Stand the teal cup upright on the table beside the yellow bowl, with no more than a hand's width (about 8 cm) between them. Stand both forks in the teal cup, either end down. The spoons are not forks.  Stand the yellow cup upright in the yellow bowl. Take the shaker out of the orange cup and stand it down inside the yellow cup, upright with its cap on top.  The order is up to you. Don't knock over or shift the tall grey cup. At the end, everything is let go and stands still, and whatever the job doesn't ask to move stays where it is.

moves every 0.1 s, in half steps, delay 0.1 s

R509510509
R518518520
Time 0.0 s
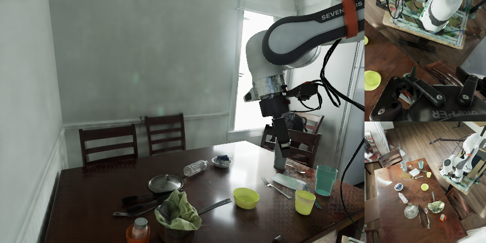C513 R574554376523593473460484410089e644471314

R539540542504504502500
R557558563508506505500
R579580585513514507490
R592592596517518510490
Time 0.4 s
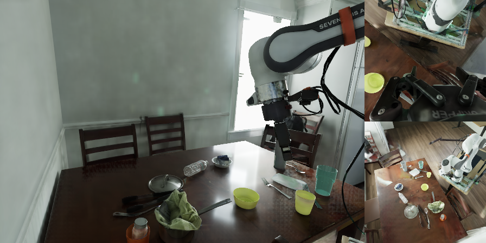C513 R579559381523594474457485411088e644471314

R600600601521522510483
R604602601523524512491
R604604601525524510484
R602604601525524508492
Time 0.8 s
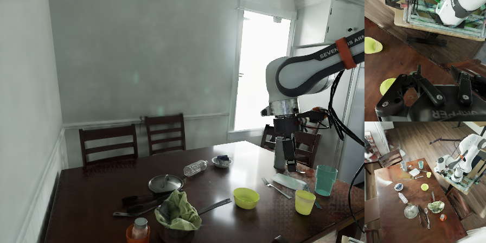C513 R593573396516597481447492416068e643471314

R601604603526524506485
R599604605526526506491
R601606607526526504484
R603606607524526502491
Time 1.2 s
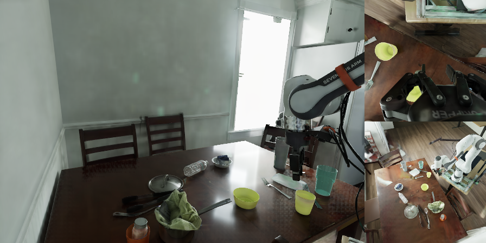C513 R607588411510599492436500423051e640469317

R605606608524526500488
R605606608522526498500
R596598599518520496500
R588588590512514495500
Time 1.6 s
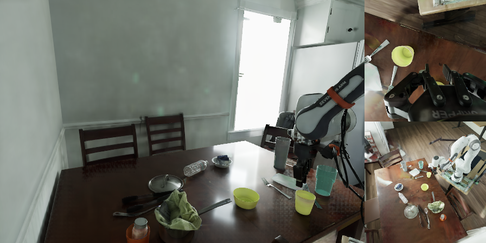C513 R621603426507600503425507434038e633467330

R570566574507508495500
R555546565504504496500
R534526549
R519512536
